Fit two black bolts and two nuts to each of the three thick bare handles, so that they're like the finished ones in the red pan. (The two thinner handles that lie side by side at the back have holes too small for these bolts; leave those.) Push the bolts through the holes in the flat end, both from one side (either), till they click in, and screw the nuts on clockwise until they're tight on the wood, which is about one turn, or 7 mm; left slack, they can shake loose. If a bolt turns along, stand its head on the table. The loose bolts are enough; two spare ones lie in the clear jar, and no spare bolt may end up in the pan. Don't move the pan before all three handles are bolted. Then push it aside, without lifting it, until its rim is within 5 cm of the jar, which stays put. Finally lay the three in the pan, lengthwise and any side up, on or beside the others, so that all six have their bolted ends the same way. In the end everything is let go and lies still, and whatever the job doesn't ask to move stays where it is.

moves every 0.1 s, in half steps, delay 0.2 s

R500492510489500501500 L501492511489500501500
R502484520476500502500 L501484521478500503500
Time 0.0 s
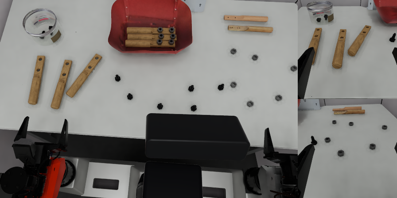C570 R601666289505500600600501495102 L430666298507501600600501493103

R504482544460500502500 L503482545462500503500
R503484561452500503500 L505488565452502503500
R505502585444500504500 L509508590442500503500
R510514601441502505500 L510524609438502505500
R492528585445490493495 L520538602447508507492
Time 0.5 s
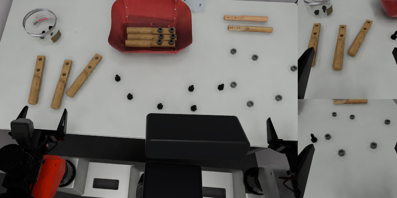C570 R602661298506525597600501494102 L430661308507524597600501493103

R488534564452488478495 L525548595455512509492
R475542552453476463486 L538562601457520510481
R463544547450464456488 L549572604460526509485
R465544551449460455483 L552576606460528509478
R465546551447458457488 L550580605460528509485
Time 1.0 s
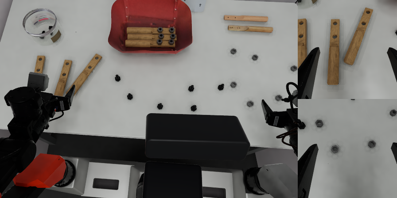C570 R599666313504558581597477512088 L437668330515551585598504480082

R468546551448456460483 L549578606463528509478
R468544551448452462488 L549582604461530508484
R466544550449450468483 L542580586465526506485
R466544550451448472488 L533576569472520504492
R469546550453446476483 L522564540480514502500
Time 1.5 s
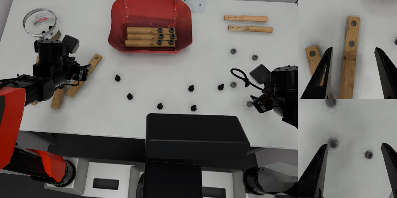C570 R591674324502585553568460562061 L449680355530571564589503455050

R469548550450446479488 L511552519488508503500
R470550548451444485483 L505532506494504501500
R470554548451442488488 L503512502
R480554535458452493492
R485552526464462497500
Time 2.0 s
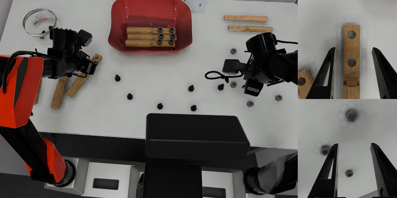C570 R583682335500599517517483597034 L452690360532577555586500449047

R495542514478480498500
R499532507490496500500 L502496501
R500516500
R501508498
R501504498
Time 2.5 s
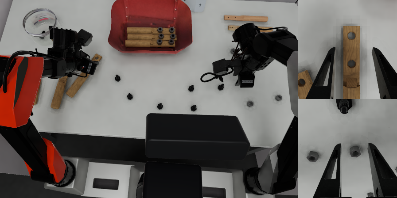C570 R581690339500600501499499600032 L452690360533577555586500449047

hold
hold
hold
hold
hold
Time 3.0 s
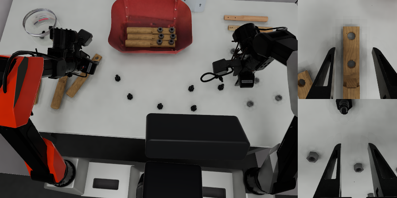C570 R581690339500600501499499600032 L452690360533577555586500449047

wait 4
R522498504500518500500 L501518506
R542494507500534500500 L500536510
R571492512500556500500 L501546506
R588488517501570498500 L502546501493498502500
R585492518501564498500 L502532501
R572498515500554500500 L502524501
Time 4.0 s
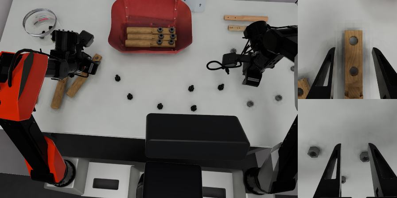C570 R593689340500600500536500593032 L453695362533576556586501449047

R545508510500532500500 L501514498
R525514507500514500500 L500508497
R509510505 L500506497498500499460
R502504501 L500504497498500499460
L498504499497500500469
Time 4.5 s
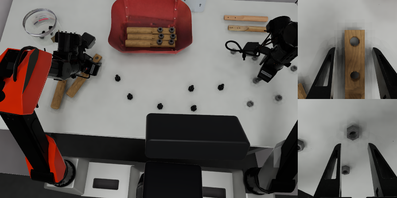C570 R603691342500600500558500581032 L453697363533576556586501449032

L498504499497498500475
L498504499500498500475
L500506497497500500475
L501476498
L501448498
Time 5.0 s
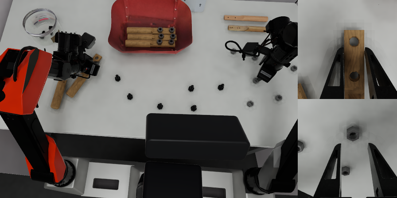C570 R603691342500600500559500581032 L453697363533576556586500449026

L511428496
L521414496508500499490
L518440496508500499490
L509466502508500499490
L502484501
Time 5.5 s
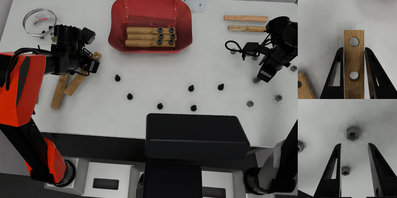C570 R603691342500600500559500581032 L455687360532578554586499449026

L502492501
L502492501
L502492501
L502494501
L502496501
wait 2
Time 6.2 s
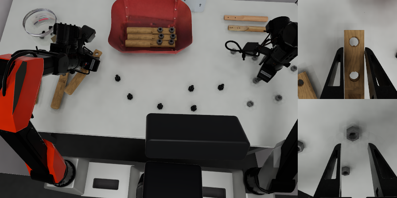C570 R603691342500600500559500581032 L455686360532577555586500449026

hold
R498520499 L525500481500510500490
R498540499 L548500464499520502490
R499544494 L585498439499532502490
R499540494497498498500 L607496424499540502490
R498528496 L619498412499544502490
R498520496 L617498411500544500490
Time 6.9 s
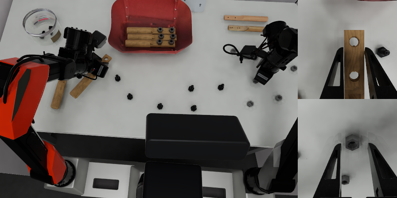C570 R603697343500600502559499581032 L470685351541578548576500435026

R500512497 L617498411501544498490
R500506497 L617500411501544498490
R500504497499500502469 L603502426502538497490
R500502497499500502469 L586506438502532497490
R500502497498500499483 L556514460500520497490
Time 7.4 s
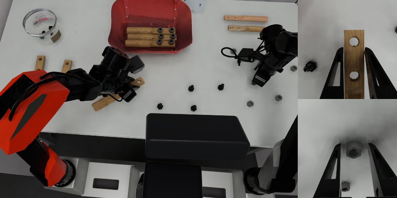C570 R603700343500600501559499581019 L497685330556577531548500412026

R500502497498498499482 L535520474498512499490
R500484497499498502482 L514516488
R500466497499496502490 L505512494
R491446485501450498490 L501506498
R481434472504406501490 L503504500
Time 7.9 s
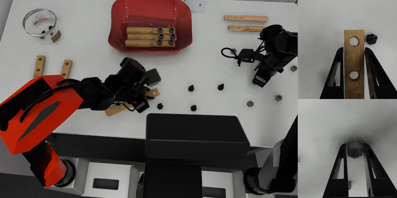C570 R603698341500600498557501582019 L505686324560576526539501408026

R469440448504394501490
R465454435504396501490 L503504500
R461468427504394501490
R462474428504394501490
R462476428504394501490
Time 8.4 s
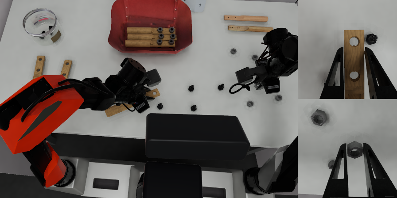C570 R596688329501600499466501594019 L505687324560576526539500408026

R461478429503394502490
R467480439503410502490
R472484448503426500490
R481488463503450500490
R485490473502466501490
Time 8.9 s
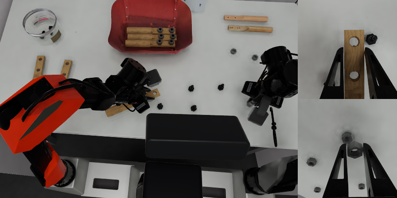C570 R588685314500600500406500533019 L505687324560576526539500408026

R493494487502484501490
R496496495
hold
hold
hold
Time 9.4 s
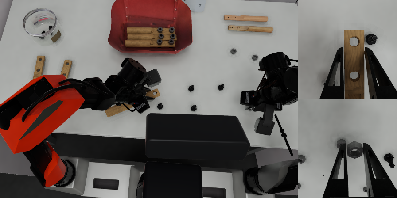C570 R586684310500600500402500520019 L505687324560576526539500408026

L506500489
L514500478
L521502466
L525504461
L518510471
L509514485
L500516497
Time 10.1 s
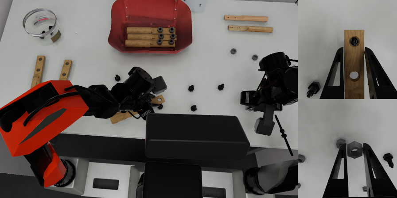C570 R586684310500600501402500520019 L510688317560576525539500408026

L498516499
L497514500
L497510500
L497506500
L499504502
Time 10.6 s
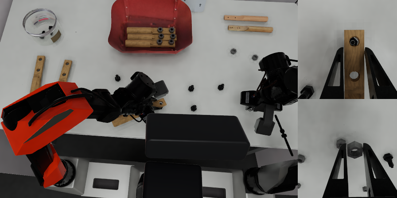C570 R586684310500600501402500520019 L510691317560576525539500408026

hold
hold
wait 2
L499504502
L499510502
L497514500
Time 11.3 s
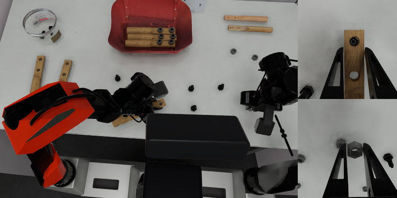C570 R586684310500600501402500520019 L510691317560576525539500408026

L497518500
L499518502
L499518502
L499518502
L497518500
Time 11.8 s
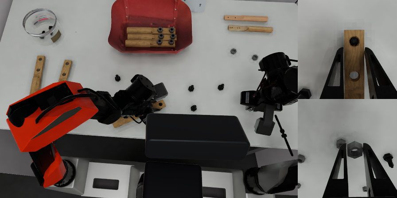C570 R586684310500600501402500520019 L510694317560576526539500408026

L497516500
L497516500
L497512500
L497508500
L497506500
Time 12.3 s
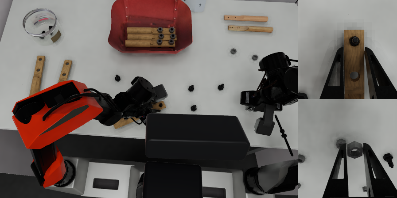C570 R586684310500600501402500520019 L511697317561575526539500408026

L497506500
L497506500
L497504500
L497504500
hold
L497502500
hold
L502480501500502503490
L506456499500504503490
L538444487502518501490
L579430480504530495490
L606444471503536492490
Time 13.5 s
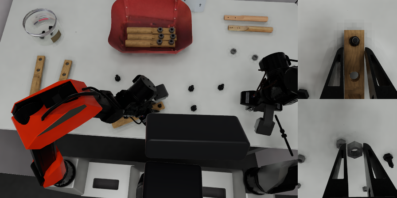C570 R586684310500600501402500520019 L511695316557579521535500406026

L610468466501536496490
L594490467500530500490
L582498472500526500490
L554506479498518499490
L534510486500508497490
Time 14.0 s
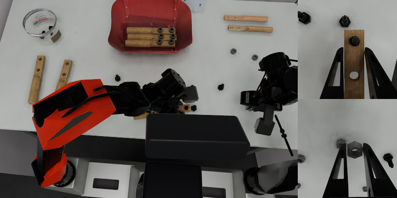C570 R586684310500600501402500520019 L534686310564577507509501400026

L515506491
L509496492
L506490495
L506488495
L506490495
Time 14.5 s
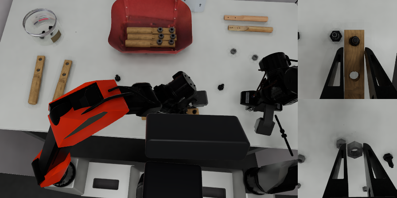C570 R586684310500600501402500520019 L537689309564577504506500400026

L506488495
L505490496
L501492498
L501494498
L500496500
hold
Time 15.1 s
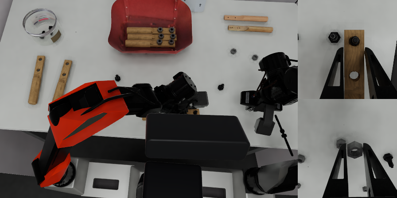C570 R586684310500600501402500520019 L538688308564577504506500400026

hold
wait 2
L514500508
L527500518
L539504528
L542514530
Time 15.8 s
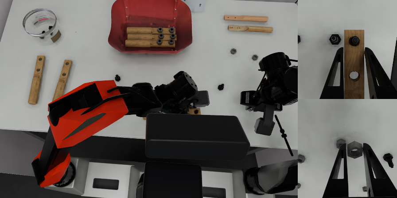C570 R586684310500600501402500520019 L541685310566575505506501400026

L545520533
L545524533
L527532521
L510540510
L500536503
